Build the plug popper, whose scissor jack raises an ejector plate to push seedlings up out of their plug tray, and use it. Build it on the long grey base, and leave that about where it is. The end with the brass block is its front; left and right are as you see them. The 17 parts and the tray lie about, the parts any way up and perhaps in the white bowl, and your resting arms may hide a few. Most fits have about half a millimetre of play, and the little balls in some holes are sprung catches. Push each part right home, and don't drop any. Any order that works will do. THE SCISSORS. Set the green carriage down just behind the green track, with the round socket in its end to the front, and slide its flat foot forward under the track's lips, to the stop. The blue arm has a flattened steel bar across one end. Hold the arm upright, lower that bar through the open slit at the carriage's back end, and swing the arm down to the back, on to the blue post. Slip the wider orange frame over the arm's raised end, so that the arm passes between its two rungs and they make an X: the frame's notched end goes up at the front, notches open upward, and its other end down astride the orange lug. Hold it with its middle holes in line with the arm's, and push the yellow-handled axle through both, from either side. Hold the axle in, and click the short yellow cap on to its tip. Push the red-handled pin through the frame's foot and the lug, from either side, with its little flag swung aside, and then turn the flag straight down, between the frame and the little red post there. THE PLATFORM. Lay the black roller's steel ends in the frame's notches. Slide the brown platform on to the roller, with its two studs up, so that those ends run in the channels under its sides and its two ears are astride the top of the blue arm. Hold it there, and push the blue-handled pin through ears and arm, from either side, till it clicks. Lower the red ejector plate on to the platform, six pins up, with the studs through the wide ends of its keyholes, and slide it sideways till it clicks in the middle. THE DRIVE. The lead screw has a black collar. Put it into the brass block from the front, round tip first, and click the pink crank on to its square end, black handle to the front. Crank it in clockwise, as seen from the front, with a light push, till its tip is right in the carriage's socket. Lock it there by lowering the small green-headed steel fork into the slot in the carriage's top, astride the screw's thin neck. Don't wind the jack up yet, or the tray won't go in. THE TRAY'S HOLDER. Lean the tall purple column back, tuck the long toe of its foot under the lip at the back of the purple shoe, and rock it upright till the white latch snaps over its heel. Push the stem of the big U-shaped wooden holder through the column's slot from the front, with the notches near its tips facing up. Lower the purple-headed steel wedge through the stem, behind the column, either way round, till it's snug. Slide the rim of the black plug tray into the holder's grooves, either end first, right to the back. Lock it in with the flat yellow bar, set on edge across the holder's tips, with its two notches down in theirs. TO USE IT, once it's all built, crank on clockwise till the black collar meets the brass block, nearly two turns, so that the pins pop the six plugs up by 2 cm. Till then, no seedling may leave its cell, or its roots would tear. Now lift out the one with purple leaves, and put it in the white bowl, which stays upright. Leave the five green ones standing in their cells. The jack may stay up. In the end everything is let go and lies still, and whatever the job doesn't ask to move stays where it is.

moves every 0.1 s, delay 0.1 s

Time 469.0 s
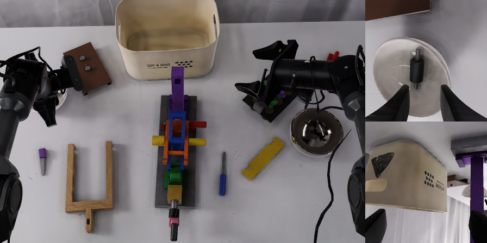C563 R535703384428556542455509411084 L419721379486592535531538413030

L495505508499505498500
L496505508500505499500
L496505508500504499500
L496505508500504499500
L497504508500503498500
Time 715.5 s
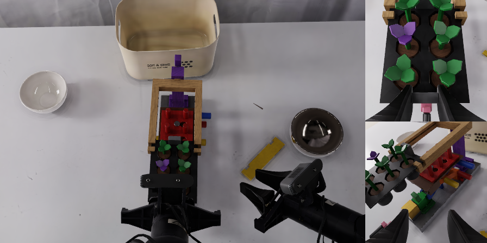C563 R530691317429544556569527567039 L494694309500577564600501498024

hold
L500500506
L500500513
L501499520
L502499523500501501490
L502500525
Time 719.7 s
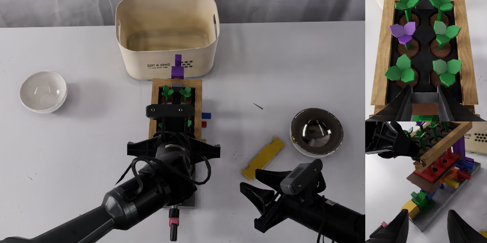C563 R530691317429544556569527567039 L495694339500577564600501498024

hold
L500501500500500500515
L500501500500500500515
L500500500500500500513
hold
L500502498
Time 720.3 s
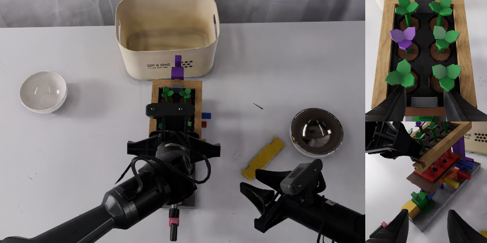C563 R530691317429544556569527567039 L495693339501577564600501498037

L500502498
L500502498
L500503498
L500503498
L500502498
L500502498
L500502498
L500503498
L499503498
L500503498
L500502498
L499502498
L499503498
L500503498
L500503498
R502505498500496493507 L499492490
R504510497501492486507 L499482481
R506514496501488481500 L492480476497496496500
R506514495501486479500 L488481473494493492500
R505514494500485479500 L482489475491489487500
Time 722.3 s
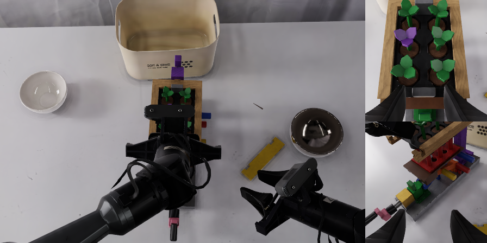C563 R531694317432553551567517573045 L495688336502577564600499498037

R505514494500485479500 L479498476489487486500
R505513495500485479500 L478503477488485485500
R506513496500485479500 L477504479488484485500
R506513498500485479500 L478503480488484484500
R507513499500484479500 L479503480489484484500
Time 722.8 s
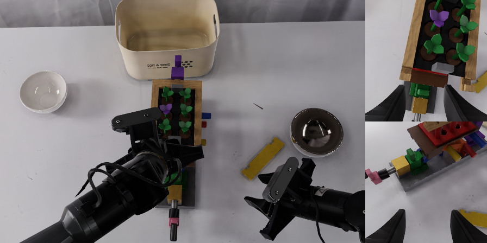C563 R533700315441571539553497585045 L488685328508583556597480516037

R507513500500484479500 L481502480489484484500
R507512501500484480500 L482502480489484484500
R507512503500485480500 L482502481489484484500
R507512504500485480500 L482502481490484484500
R508511506501485479500 L483502481490483484500
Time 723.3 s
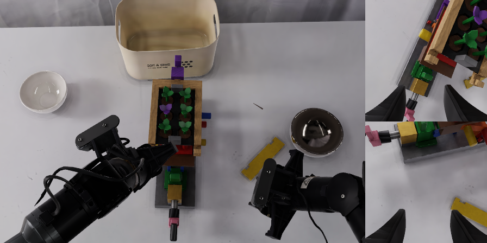C563 R535706316455585528530485594045 L480685321515587548585464539037

R508511506501485479500 L483502481490483484500
R508511508502485479500 L489502486493488489500
R509511509502485479500 L495503491496494494500
R509510511502486479500 L499503494498498497500
R509510513503486479500 L500504495498498498500
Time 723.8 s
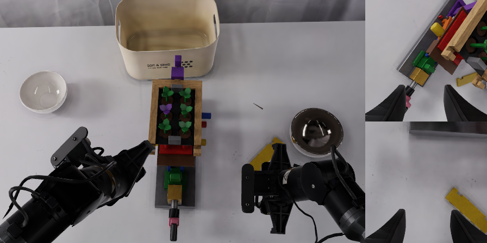C563 R537711318474594521502478598045 L476684317520587544571456554037

R509509515503486479500 L499503495
R509509516503486479500 L499503496
R509509517503486479500 L500503496
R509509518504486479500 L500503496
R509508520504486479500 L500503496
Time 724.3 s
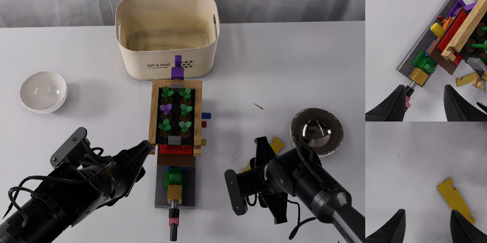C563 R539716324496597522476477594045 L476684317520587544571455555037

R508508521504486479500 L500503496
R508508522505487479500 L500503496
R508507523505487478500 L499503496
R509507524505487478500 L499502497
R509506525506487478500 L500501498
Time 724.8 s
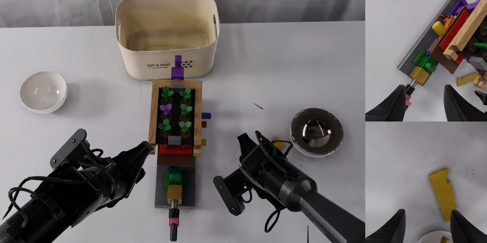C563 R541722331518594529451483586045 L476685316521588544570456556037

R508506524506488480500
R507504523505489482500
R506502520504491485500
R504498514503494490500
R504497512504496492500
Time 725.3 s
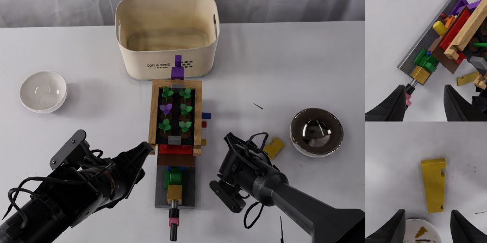C563 R542726338534586538434493575045 L475685316521588543570456556037

R504498511504496493500
R504499511503496492500
R503499512503495492500
R503499512503495492500
R503498511503496493500
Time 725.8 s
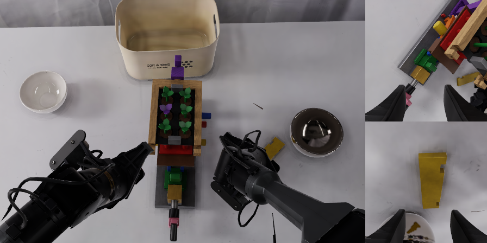C563 R543728342539582541429498571045 L475685316521588543570456557037

R502496509503498495500
R502495506503499497500
R502494504503500498500
R502494504
R502495503
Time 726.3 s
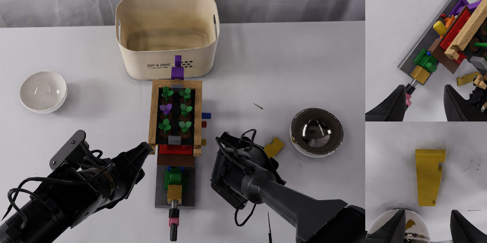C563 R543728343541580544427499569045 L475685316521588543570456557037

R502495503
R502495503
R502495503
R502495503
R502495503
R501496502
R500497502
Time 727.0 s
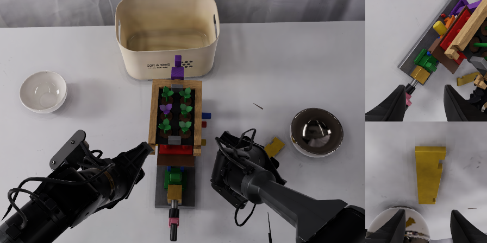C563 R544728344541579545427499569045 L475685316521588543570456557037

R500498501
R500498501
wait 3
R504509505
R507518508
R508523510
R508524509
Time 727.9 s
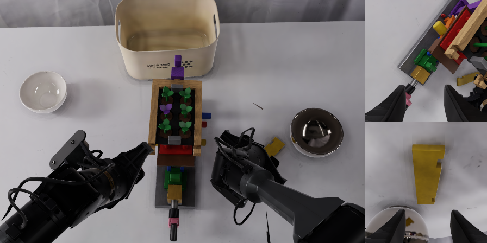C563 R545730346542578546427499569045 L475685316521588543570456557037

R507519506
R505516505
R505514504
R505513503
R505513502
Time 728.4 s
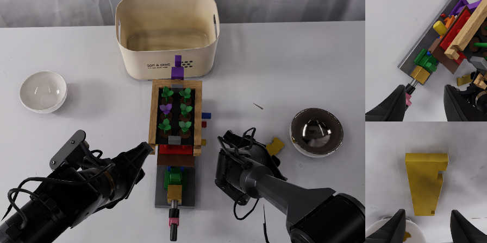C563 R547736348542578546427499569045 L475685316521588543570456557037

R505513502
R504513502
R504512502
R503509501
R502507500
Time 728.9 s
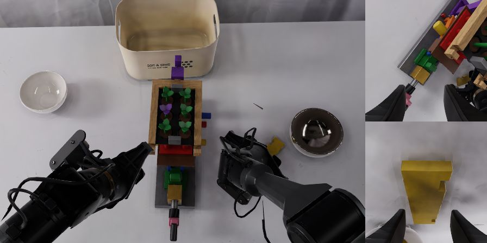C563 R548739350542578546427499569045 L475685316521588543570456557037

R502505499
R502505499
R502505499
R502504499
R501504498
R501504498
R501505498
R501504498
R501504498
R501504498
R501505498
R501505498
R501504499
R501503499
R501503499
R501503499
R502503499
R501503499
R501502500
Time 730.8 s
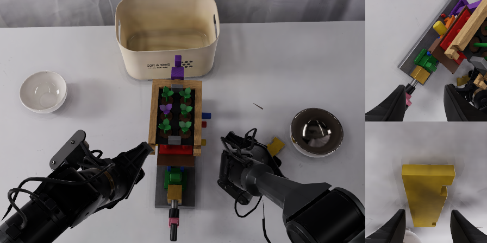C563 R548740350542578546427499568045 L475685316521588543570456557037

R501502500
R501502500
R501502500
R500502500
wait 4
R500502499
R500502499
hold
hold
hold
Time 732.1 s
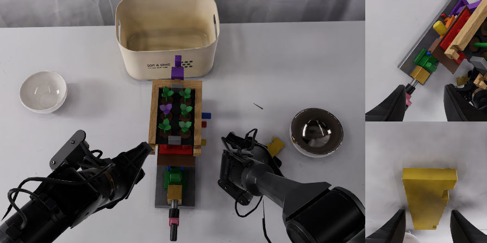C563 R548741349542579545427499568045 L475685316521588543570456557037

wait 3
R500500500500500499460
R500500500500500499460
R500500500500500500469
R500499500500500500472
R500499500500500500472
